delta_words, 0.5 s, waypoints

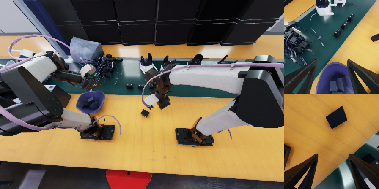R 84 498 255, -5 100 -4, -52 1 86, 72. L -301 412 374, 53 74 42, 59 3 -80, 72. Camera 594, -2 84 55, 100 3 0

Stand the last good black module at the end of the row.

R left 46 down 11 near 21 tipaway 11 ccw 16 tipright 14 open 1 L right 14 up 4 near 9 cw 3 tipright 4 open 1
